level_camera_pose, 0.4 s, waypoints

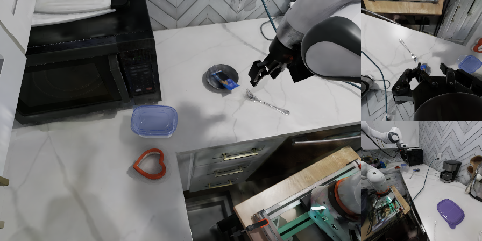R 246 531 436, -9 99 8, -90 -5 -42, 63. Camera 756, 0 87 49, 100 0 0
R561633359491599508410495458063

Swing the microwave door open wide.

R538634354478593528412493453054
